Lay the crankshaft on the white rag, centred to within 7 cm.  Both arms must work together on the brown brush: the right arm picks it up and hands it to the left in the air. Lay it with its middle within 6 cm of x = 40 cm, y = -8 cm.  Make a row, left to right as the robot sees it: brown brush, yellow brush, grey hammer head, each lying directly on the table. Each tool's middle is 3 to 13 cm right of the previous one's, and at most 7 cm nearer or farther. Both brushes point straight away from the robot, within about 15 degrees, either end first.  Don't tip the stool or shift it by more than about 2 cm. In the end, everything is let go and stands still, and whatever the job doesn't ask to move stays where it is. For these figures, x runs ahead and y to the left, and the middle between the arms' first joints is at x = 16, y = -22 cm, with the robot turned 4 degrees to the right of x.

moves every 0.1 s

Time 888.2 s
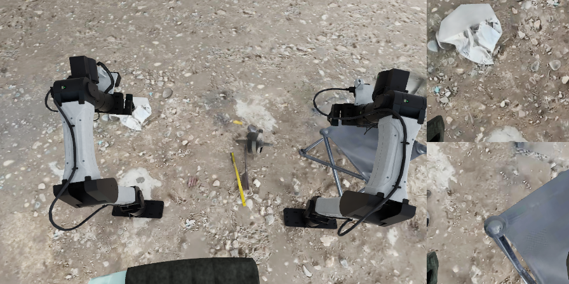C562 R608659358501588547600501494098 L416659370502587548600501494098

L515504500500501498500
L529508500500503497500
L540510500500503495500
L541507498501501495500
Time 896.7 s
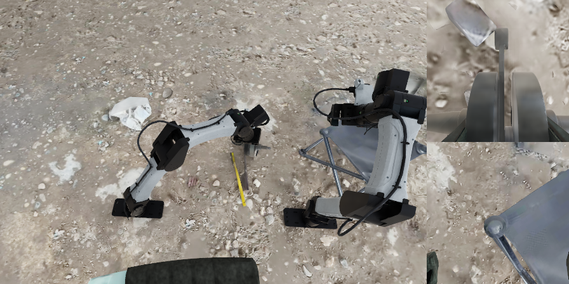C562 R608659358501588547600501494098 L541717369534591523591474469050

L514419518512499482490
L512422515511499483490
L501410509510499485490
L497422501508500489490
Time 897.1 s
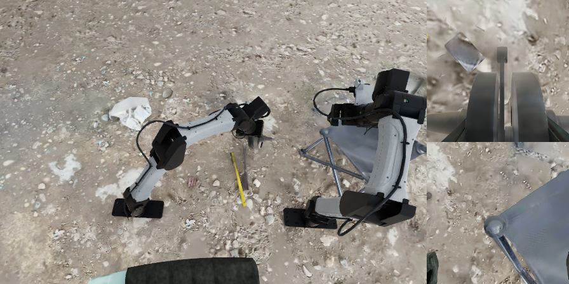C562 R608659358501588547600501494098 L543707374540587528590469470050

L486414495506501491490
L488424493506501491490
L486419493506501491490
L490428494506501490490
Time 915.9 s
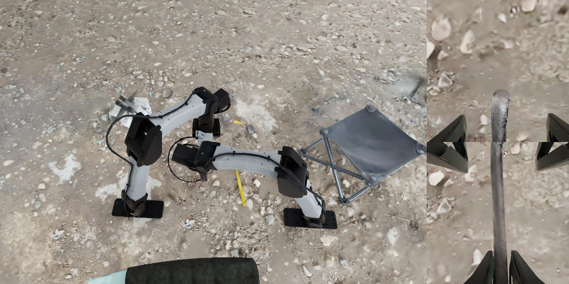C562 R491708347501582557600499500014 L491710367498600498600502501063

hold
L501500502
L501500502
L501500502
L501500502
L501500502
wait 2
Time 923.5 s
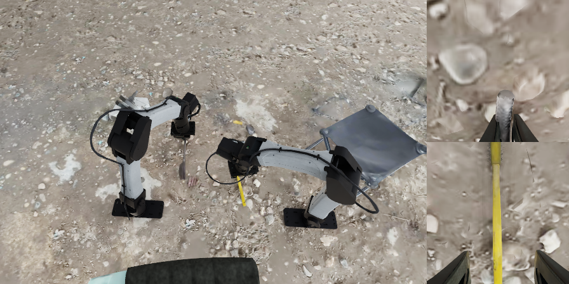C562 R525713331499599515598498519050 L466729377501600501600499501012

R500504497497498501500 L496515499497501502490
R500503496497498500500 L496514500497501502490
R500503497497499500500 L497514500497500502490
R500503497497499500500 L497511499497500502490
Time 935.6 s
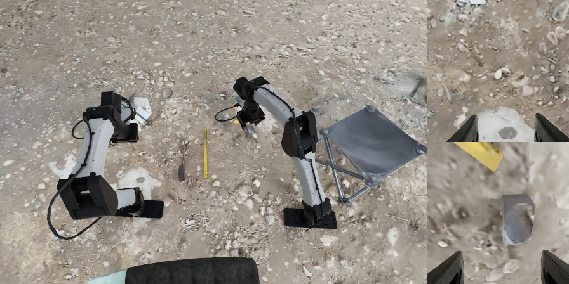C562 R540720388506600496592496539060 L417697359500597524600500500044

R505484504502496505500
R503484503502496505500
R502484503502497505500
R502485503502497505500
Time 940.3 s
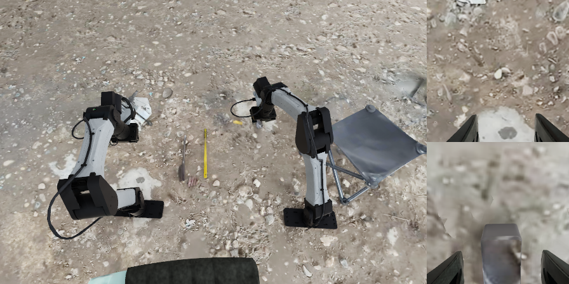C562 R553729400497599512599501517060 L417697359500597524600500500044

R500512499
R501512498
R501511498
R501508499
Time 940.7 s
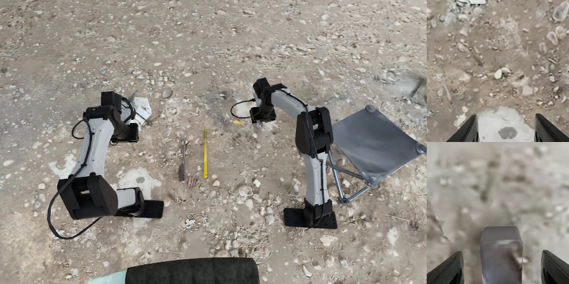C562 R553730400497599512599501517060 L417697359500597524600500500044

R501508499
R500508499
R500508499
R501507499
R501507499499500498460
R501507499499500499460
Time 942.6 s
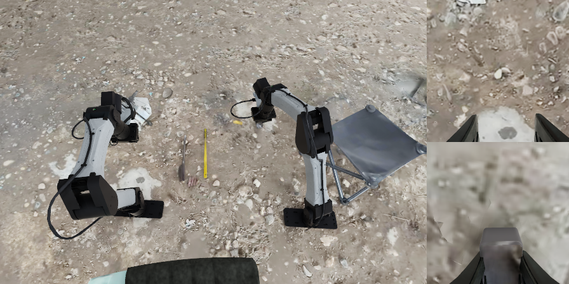C562 R554730401497599513599500516027 L417697359500597524600500500044

R495463493
R480452485
R462443484505499502490
R451449484509499505490
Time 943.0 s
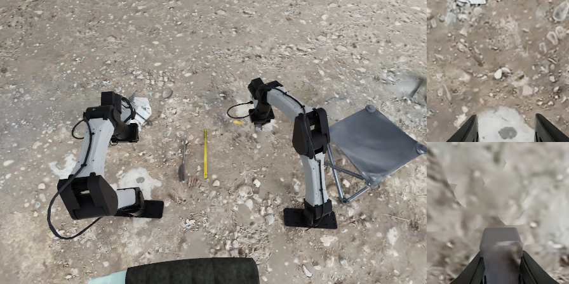C562 R549726393503600503598496517027 L417697359500597524600500500044

R452455481509500506490
R459458481509502506490
R463458479509503506490
R464459477509503505490
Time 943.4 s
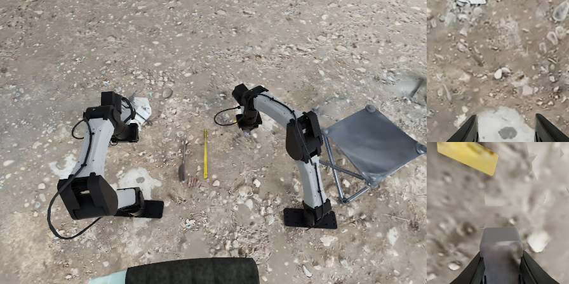C562 R536725385503600504598496518027 L417697359500597524600500500044

R463461475509502505490
R463462475508502506490
R463462475508502506490
R464462476508503507490
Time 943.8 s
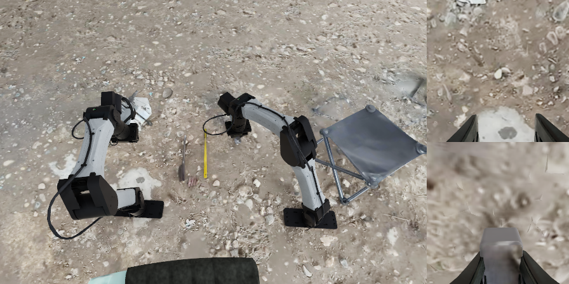C562 R524725376504600505598495519027 L417697359500597524600500500044

R463464476508503507490
R463466476507502507490
R464468477507502507490
R471479485507502507490
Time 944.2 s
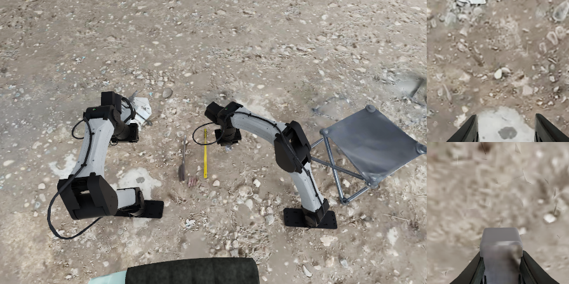C562 R513725366504600507598495519027 L417697359500597524600500500044

R478487493506502507490
R485493498506502506490
R493495498504502503490
R494496498503501503490
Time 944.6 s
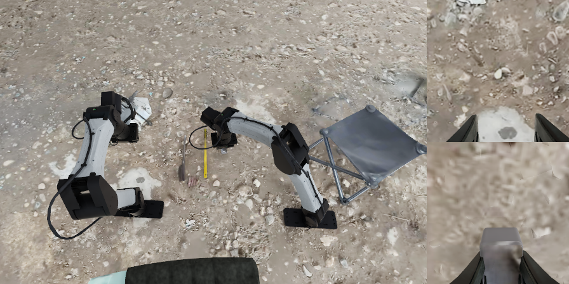C562 R510727365501600509599497516027 L417697359500597524600500500044

R494496499503500503490
R495495500503500503490
R496494500502500502490
R495494500502499503490
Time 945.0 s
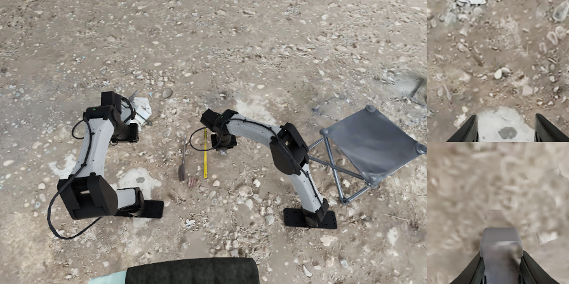C562 R510730365501600510599497516027 L417697359500597524600500500044

R495494500503499503490
R495497500503499503490
R495500500502499503490
R495499500
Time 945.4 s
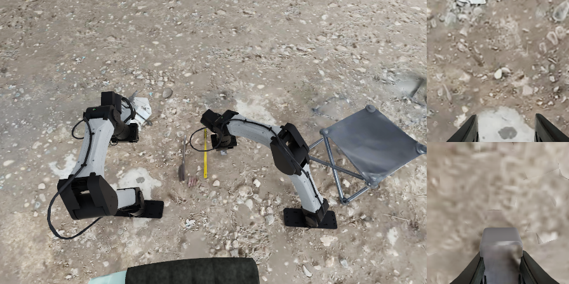C562 R510730365501599511599497516027 L417697359500597524600500500044

R495499500
R495499500
R495499500
R495499500
R495499500
R495499500
R495499500
R495499500501499502530
R495499500501499502530
R496499499501499502523
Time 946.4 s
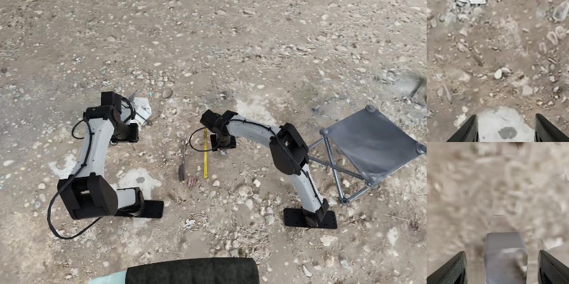C562 R509731365500599511599498516055 L417697359500597524600500500044

R498496498
R498494498
R497492499
R497470499
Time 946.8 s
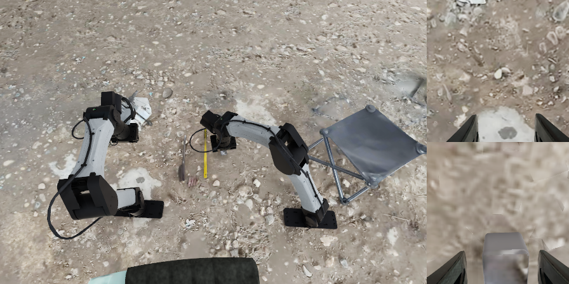C562 R509732364501599510599497516055 L417697359500597524600500500044

R498447499
R500428500503500504500
R501418501506500507500
R504429498506500508500
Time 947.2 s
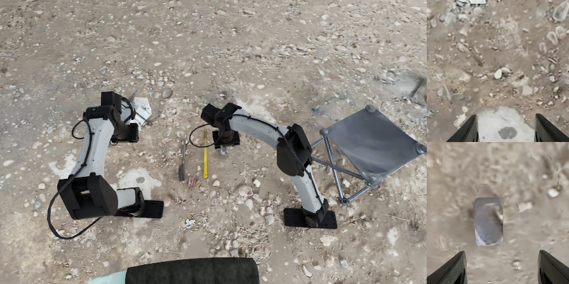C562 R512716362504600508599495516055 L417697359500597524600500500044

R505444499506500507500
R503465500504500505500
R500478502503500504500
R498483504503500504500
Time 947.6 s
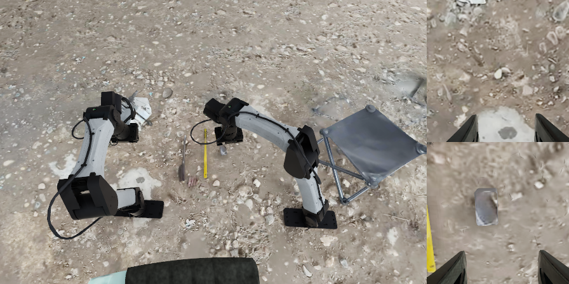C562 R514709361502599510599497516055 L417697359500597524600500500044

R498483504503500504500
R499483503502500503500
R499483503502500503500
R498484504503500504500
R499488503502500503500
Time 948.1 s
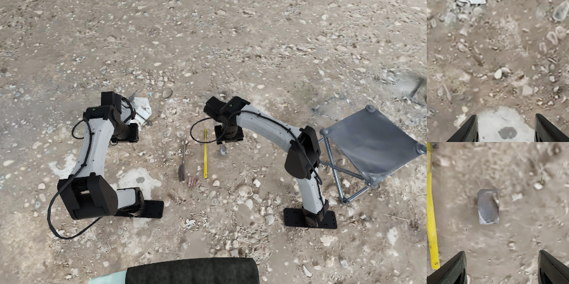C562 R513707361500599511599498516055 L417697359500597524600500500044

R500493501
R500498501
hold
hold
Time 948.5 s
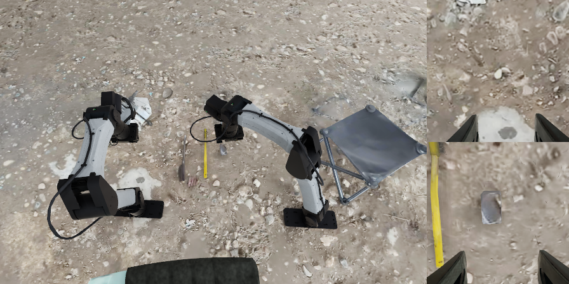C562 R513704361498599513599499516055 L417697359500597524600500500044

hold
hold
hold
hold
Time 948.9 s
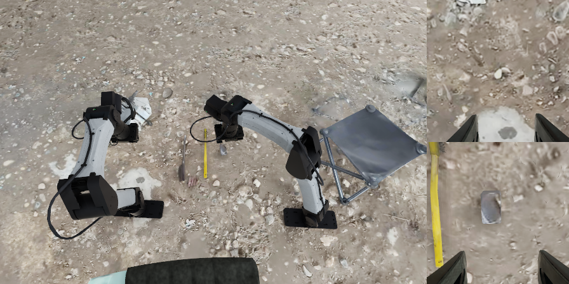C562 R513704361499599513599499517055 L417697359500597524600500500044

hold
hold
hold
hold
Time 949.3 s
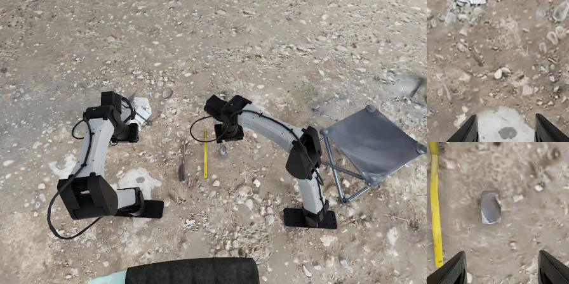C562 R513704361499599513599499517055 L417697359500597524600500500044

hold
hold
hold
hold
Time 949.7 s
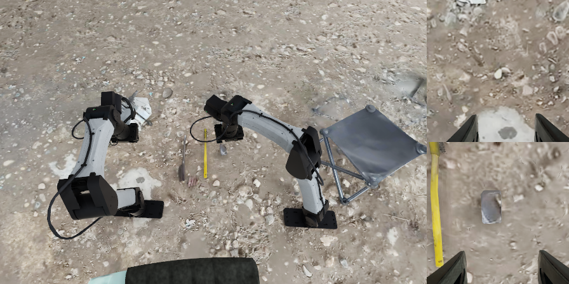C562 R513704361498599513599499517055 L417697359500597524600500500044

done
